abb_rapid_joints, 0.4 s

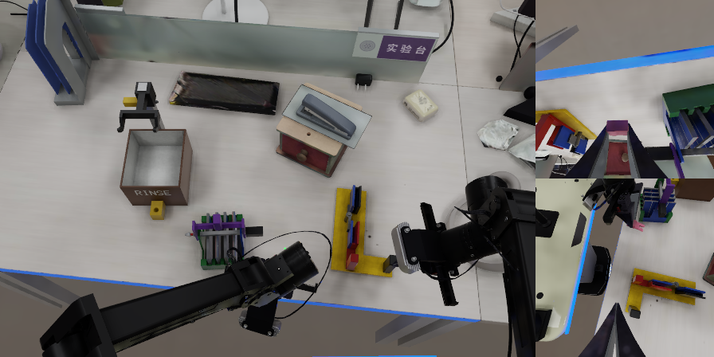R joints -9 80 69 -88 -38 -107, 215 -231 174, -4 63 -78, 100 6 0, 0. L joints -60 102 72 -43 -15 136, 229 -11 67, 35 -12 -93, 27 96 -2, 21. Camera 1 0 953, 44 0 -90, -1 -100 -1
T_ROB_R: MoveAbsJ [-9.2,80.4,69.2,-87.8,-38.2,-106.7], vmax, fine, tool0;
T_ROB_R: g_MoveTo 0.0;
T_ROB_L: MoveAbsJ [-60.1,102.0,71.5,-42.7,-15.5,135.9], vmax, fine, tool0;
T_ROB_L: g_MoveTo 21.4;

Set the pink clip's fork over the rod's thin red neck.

T_ROB_L: MoveAbsJ [-54.9,87.9,68.2,-58.2,-8.3,125.2], vmax, fine, tool0;
T_ROB_L: g_MoveTo 0.0;
